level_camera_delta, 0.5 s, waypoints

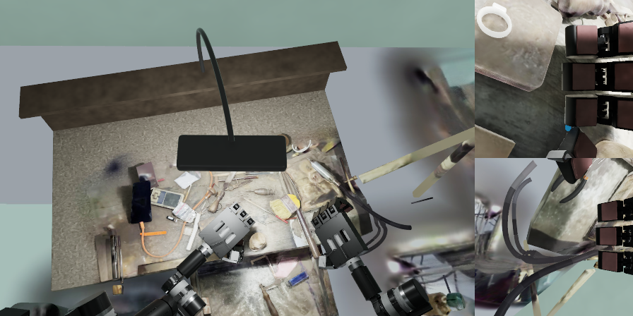R 319 1372 384, -52 80 30, 37 -11 92, 63, tips -26 91 162, -21 154 180, -26 178 157, -24 197 129. L 5 1445 399, 85 52 -12, -5 -15 -99, 5, tips -17 -101 153, -32 -101 124, -39 -121 101, -37 -138 75. Camera 1452, 0 90 43, 100 1 0

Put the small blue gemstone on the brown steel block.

R500500500500500500499t501500500i500500500m500500500r500500500 L496482502500500500499t500500500i500501499m500500500r500500500
